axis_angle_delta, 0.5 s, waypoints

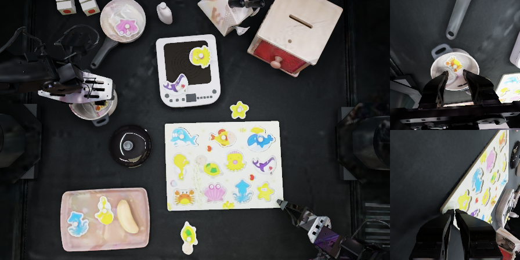R -152 -228 24, 39 63 -67, 36 57 74, 0. L 106 241 48, 0 0 -100, -5 -100 0, 35. Camera -12 3 677, 7 -2 -100, 1 -100 2

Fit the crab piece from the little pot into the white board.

right position: 0.4 -0.5 -0.7; rotation: -0.94 -0.12 -0.32 1.8
left position: 0.2 0.1 -2.4; rotation: 0.41 -0.91 0.01 0.7; gripper: 3.5
